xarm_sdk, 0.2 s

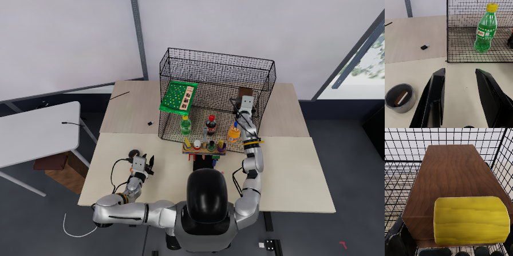R 523 -209 224, 92 -18 -36, -20 -98 0, 66. L 270 240 160, 95 -20 -24, -21 -98 -1, 30. Camera -150 38 1027, 55 1 -83, 0 -100 -1
right.set_servo_cartesian([522.6, -209.0, 224.2, 179.6, -69.1, -10.9])
right.set_gripper_position(688)
left.set_servo_cartesian([270.4, 239.8, 159.7, -178.1, -76.1, -13.7])
left.set_gripper_position(316)

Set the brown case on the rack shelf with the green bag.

right.set_servo_cartesian([524.4, -205.8, 239.3, 179.7, -71.0, -11.0])
right.set_gripper_position(269)
left.set_servo_cartesian([270.5, 239.6, 159.7, -178.3, -76.1, -13.6])
left.set_gripper_position(317)
